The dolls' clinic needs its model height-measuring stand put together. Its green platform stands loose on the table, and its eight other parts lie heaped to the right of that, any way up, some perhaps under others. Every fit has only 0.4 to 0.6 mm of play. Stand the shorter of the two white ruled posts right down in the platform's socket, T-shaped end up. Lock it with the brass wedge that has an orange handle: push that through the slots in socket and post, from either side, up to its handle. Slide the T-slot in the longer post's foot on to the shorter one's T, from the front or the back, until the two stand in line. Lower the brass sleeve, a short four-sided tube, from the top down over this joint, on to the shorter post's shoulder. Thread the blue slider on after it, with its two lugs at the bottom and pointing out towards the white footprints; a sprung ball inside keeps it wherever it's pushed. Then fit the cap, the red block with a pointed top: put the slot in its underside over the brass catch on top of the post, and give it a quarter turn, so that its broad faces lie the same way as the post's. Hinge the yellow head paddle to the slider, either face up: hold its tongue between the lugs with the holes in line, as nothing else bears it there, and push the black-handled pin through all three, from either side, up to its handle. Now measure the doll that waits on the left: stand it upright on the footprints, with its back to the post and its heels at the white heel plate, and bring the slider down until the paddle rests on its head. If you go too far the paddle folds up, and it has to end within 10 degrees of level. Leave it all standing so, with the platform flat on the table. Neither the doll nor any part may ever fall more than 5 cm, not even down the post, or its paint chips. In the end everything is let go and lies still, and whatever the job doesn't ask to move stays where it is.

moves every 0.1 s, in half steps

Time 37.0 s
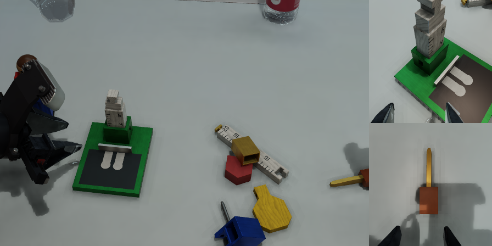C550 R571643351457590488481504598039 L460642363566561544554502416044

R486498505501500510500
R486498505501500510500
R486500501501502510500
R490500501500502506500
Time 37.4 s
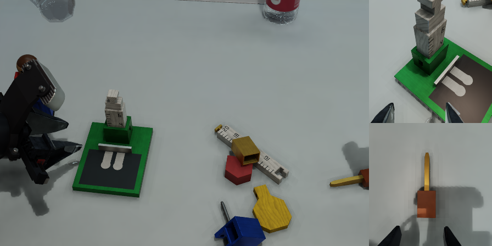C550 R570643352455588489481503598039 L460642363566561544554502416044

R494500502
hold
hold
hold
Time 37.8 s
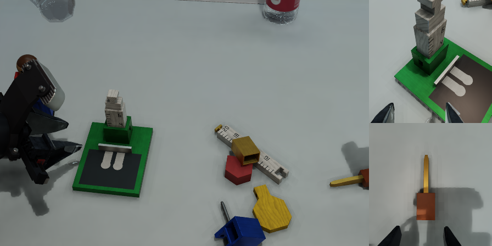C550 R570643352454588489481502598039 L460642363566561544554502416044

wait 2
R490516501504498500500
R482534501506498500500
R478540499
R476538504
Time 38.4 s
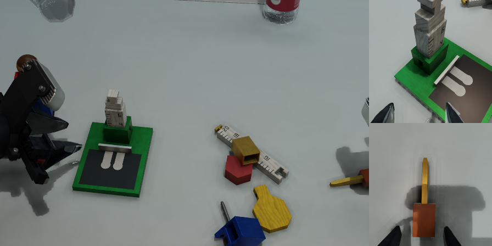C550 R566650351454588490480501598039 L460642363566561544554502416044

R484528503
R488520503
R494510500
hold
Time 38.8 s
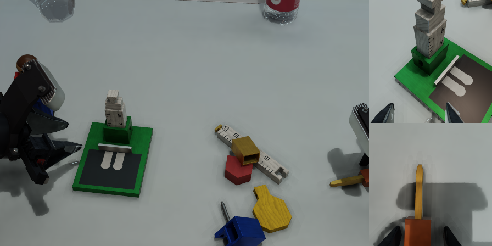C550 R564653352454588491480499598039 L460642363566561544554502416044

hold
hold
hold
hold
hold
